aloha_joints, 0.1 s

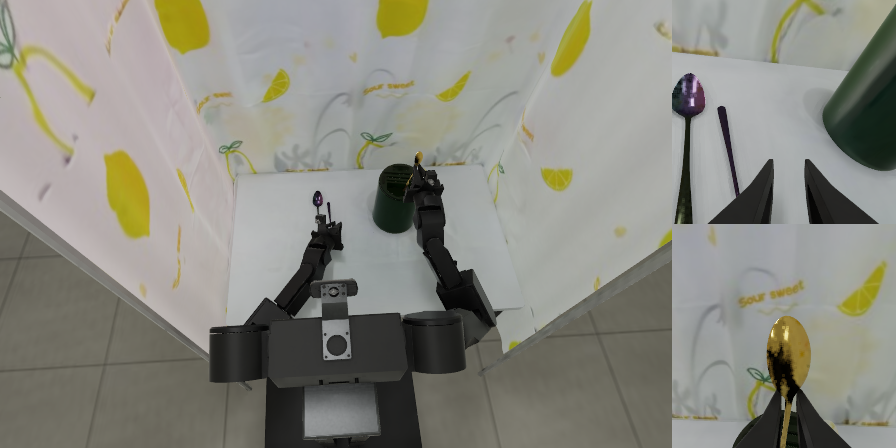R joints -24 30 15 -120 -24 -26 41, 507 -254 356, 100 5 5, 5 -100 -3, 10. L joints 17 -6 -40 92 30 23 -24, 494 -21 84, 85 -42 -32, -33 -89 30, 21. Camera -198 -1 1287, 50 -1 -87, -5 -100 -2
[0.290, -0.104, -0.704, 1.602, 0.528, 0.398, -0.414, 0.21, -0.425, 0.517, 0.266, -2.086, -0.424, -0.445, 0.714, 0.10]

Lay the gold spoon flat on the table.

[0.241, -0.123, -0.693, 1.639, 0.597, 0.282, -0.283, 0.22, -0.356, 0.614, 0.166, -2.115, -0.723, -0.279, 0.626, 0.00]
